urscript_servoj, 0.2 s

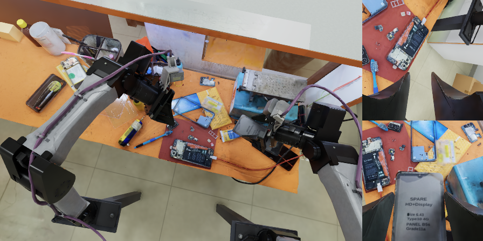R joints -1 86 61 -30 -55 -48, 343 -192 170, 34 82 -47, 92 -39 -2, 71. L joints -20 113 102 -64 51 17, 328 61 190, -11 -79 -60, -65 -40 65, 29. Camera 154 1 774, 28 4 -96, 15 -99 0
servoj([-0.0148, 1.5077, 1.0678, -0.5233, -0.9623, -0.8434]) # right
rq_move(48) # right
servoj([-0.3408, 1.9787, 1.7814, -1.1144, 0.8943, 0.3050]) # left
rq_move(171) # left

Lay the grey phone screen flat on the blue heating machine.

servoj([-0.1205, 1.7163, 1.4509, -0.9846, -1.0935, -1.2956]) # right
rq_move(82) # right
rq_move(169) # left
